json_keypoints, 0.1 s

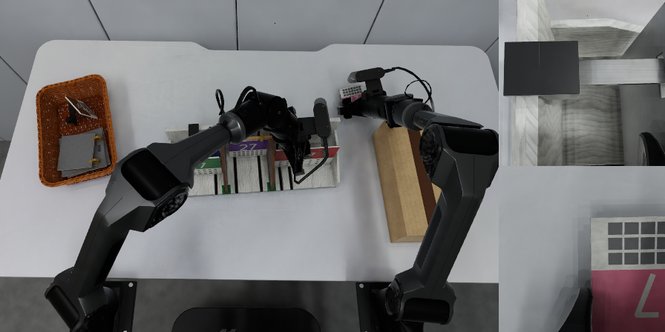R 528 -303 19, 58 14 -80, 23 -97 0, 71. L 336 -137 115, 4 -49 -87, -100 -8 0, 18. Camera -5 3 877, 37 -1 -93, 0 -100 1
{"right": {"points": [457.5, -318.9, 114.9, 517.2, -258.4, 18.8, 538.0, -347.1, 19.0]}, "left": {"points": [332.2, -77.8, 219.3, 317.5, -138.0, 114.8, 355.5, -135.0, 114.6]}}

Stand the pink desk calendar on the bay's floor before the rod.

{"right": {"points": [456.8, -319.6, 115.0, 520.9, -278.2, 18.9, 532.7, -327.4, 18.9]}, "left": {"points": [331.5, -73.9, 226.7, 317.7, -134.9, 122.5, 356.6, -131.7, 122.7]}}
